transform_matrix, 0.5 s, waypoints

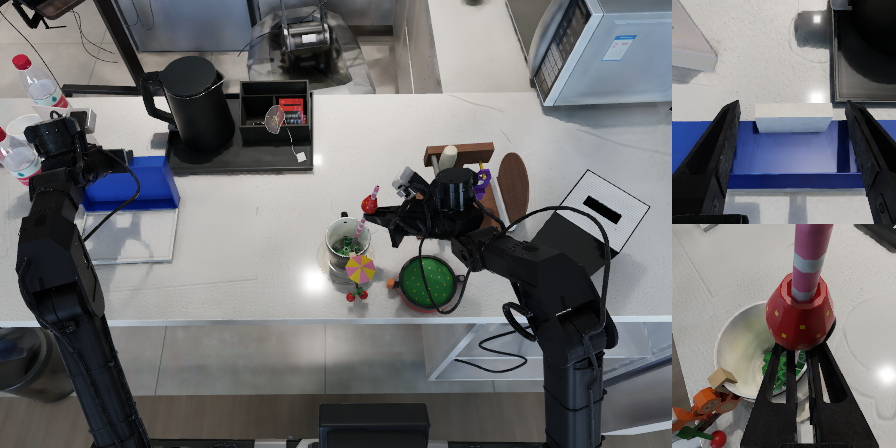R 445 -31 145, 33 86 -40, 86 -45 -25, 8. L 587 490 142, 77 4 -63, 6 -100 0, 61. Camera 2 28 918, 48 1 -88, 1 -100 0
right matrix: 0.394 0.856 0.334 0.445 0.256 -0.451 0.855 -0.031 0.883 -0.252 -0.397 0.145; gripper: 0.008
left matrix: 0.634 0.056 0.772 0.587 0.037 -0.998 0.043 0.490 0.773 0.001 -0.635 0.142; gripper: 0.061

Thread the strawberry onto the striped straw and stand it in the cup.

right matrix: 0.401 0.854 0.332 0.446 0.253 -0.451 0.856 -0.033 0.880 -0.259 -0.397 0.136; gripper: 0.000
left matrix: 0.634 0.056 0.772 0.587 0.037 -0.998 0.043 0.490 0.773 0.001 -0.635 0.143; gripper: 0.062
